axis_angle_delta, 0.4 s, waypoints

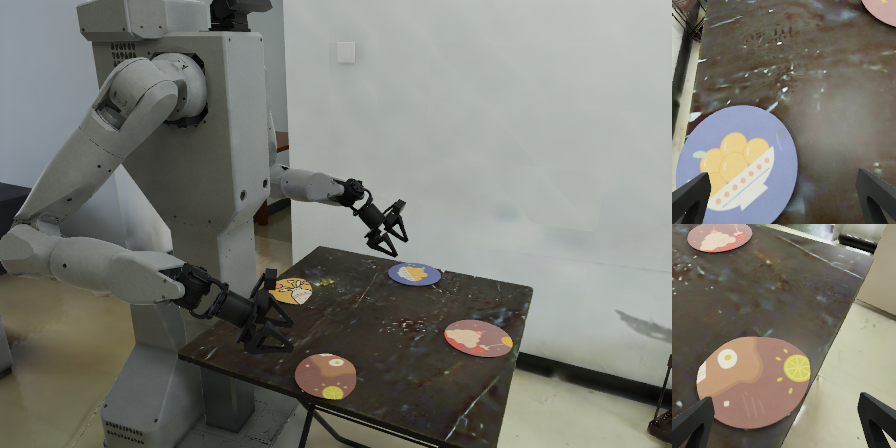R 389 -354 133, 78 35 -52, 40 -91 0, 89. L 487 193 122, 72 1 -70, -14 -98 -16, 89. Camera 766 -1130 677, -32 89 -34, 94 34 0

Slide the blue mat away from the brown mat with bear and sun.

done
